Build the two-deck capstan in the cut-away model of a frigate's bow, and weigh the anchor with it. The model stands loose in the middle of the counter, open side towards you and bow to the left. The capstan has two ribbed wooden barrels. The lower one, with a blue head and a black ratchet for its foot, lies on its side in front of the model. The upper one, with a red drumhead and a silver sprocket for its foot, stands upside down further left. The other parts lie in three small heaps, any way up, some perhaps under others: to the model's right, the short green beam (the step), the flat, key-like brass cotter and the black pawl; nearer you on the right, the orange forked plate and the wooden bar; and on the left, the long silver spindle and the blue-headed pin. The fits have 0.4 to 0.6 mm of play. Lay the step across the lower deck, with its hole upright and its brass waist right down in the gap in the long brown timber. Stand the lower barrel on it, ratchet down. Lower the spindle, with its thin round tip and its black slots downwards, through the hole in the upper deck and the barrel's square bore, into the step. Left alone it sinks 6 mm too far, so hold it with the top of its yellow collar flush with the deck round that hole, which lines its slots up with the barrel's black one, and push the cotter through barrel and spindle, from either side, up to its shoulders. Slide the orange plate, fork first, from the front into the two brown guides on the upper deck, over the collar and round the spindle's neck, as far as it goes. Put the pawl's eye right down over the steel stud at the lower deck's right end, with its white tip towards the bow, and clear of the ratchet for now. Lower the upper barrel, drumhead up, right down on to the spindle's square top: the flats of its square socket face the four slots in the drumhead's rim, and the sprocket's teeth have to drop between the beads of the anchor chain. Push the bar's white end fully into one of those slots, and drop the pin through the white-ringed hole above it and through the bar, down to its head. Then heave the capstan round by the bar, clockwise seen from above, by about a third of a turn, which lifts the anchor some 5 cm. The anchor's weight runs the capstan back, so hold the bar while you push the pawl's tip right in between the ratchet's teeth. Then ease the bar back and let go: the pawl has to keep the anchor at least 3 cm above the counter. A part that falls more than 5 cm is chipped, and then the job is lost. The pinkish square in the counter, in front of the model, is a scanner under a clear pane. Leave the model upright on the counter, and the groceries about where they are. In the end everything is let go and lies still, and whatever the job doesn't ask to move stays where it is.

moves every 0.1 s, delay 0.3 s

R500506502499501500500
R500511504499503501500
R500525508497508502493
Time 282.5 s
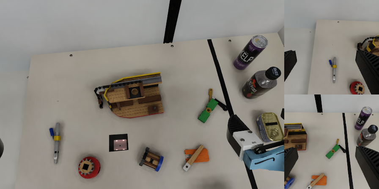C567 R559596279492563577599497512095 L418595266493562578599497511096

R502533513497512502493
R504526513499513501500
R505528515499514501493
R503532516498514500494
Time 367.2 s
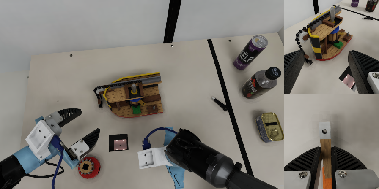C567 R523669263501600498490502599015 L462640288565541564570501429071

R493509503502503501490
R495508501
R498508501
R499508501
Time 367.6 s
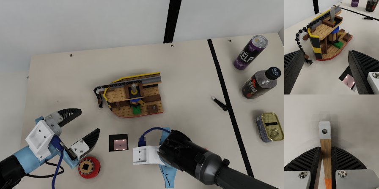C567 R519673263500600499499501600015 L462640288565541564570501429071

R500508501
R500506501
R500503501
hold
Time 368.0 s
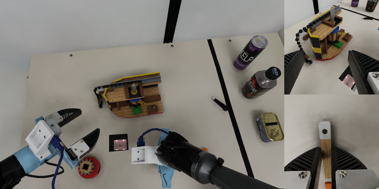C567 R518676263500600499501501600015 L462640288565541564570501429071

hold
hold
R500500501501499500514
R500500501501500500514
R502486502500500501512
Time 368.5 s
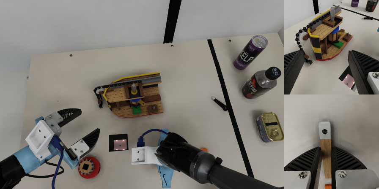C567 R518677263500600499500501600015 L462640288565541564570501429071

R504471502
R517468504496500504511
R529471506493500507511
R530480504493499508507
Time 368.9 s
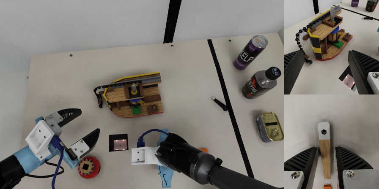C567 R518676264500600500500500600027 L462640288565541564570501429071

R533487501495497510512
R537491500496496511511
R534492500498496510507
R534494498500495510511
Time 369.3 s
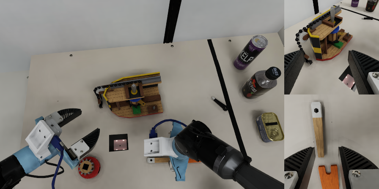C567 R526669267493600497500503600040 L462640288565541564570501429071

R532496497502495509511
R529497497502494508507
R519497496502495506500
R514497496501497506509
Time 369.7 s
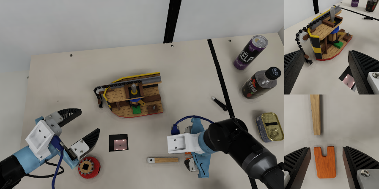C567 R539668269484599496497503600055 L462640288565541564570501429071

R512498495500498505509
R511498495500499505506
R509498495500499505500
R506497495500499505500
